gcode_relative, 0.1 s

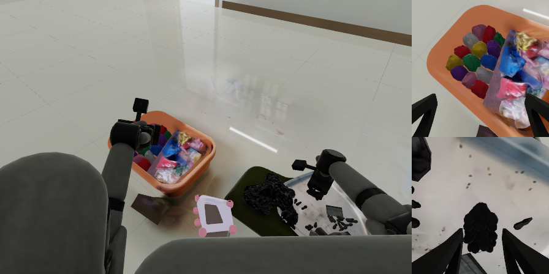R 463 -369 158, -8 -5 -100, 75 -66 -2, 41. L 593 287 361, 74 13 -66, -2 -98 -22, 89. Base. Camera 64 60 871, 70 0 -72, -1 -100 0

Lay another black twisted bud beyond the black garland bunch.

T1 G91 G1 X0.0 Y0.0 Z0.0 A0.0 B0.0 C0.0 S42.3
T2 G91 G1 X0.0 Y0.0 Z0.0 A0.0 B0.0 C0.0 S89.4
